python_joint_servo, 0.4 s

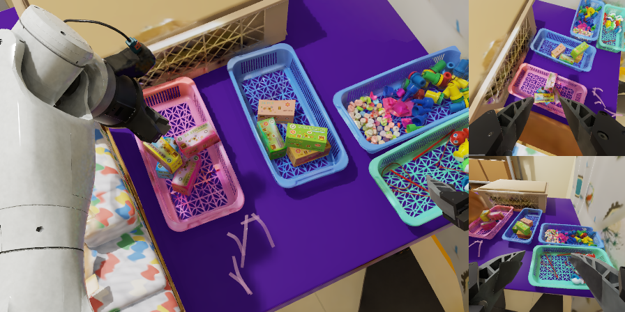R joints -148 -75 93 -132 10 17 -1, 262 -209 173, 81 12 -58, 15 -99 1, 79. L joints 60 -61 -68 -79 29 37 -82, 486 171 186, 17 -41 -90, -91 -41 1, 44. Camera 66 187 869, 42 -14 -90, -33 -94 -1
right.servo_j([-2.589, -1.315, 1.625, -2.301, 0.182, 0.293, -0.014])
right.gripper.move(0.079)
left.servo_j([1.043, -1.071, -1.188, -1.381, 0.512, 0.642, -1.425])
left.gripper.move(0.044)

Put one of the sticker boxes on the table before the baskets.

left.servo_j([0.803, -1.274, -0.842, -0.937, 0.592, 0.375, -1.352])
left.gripper.move(0.043)
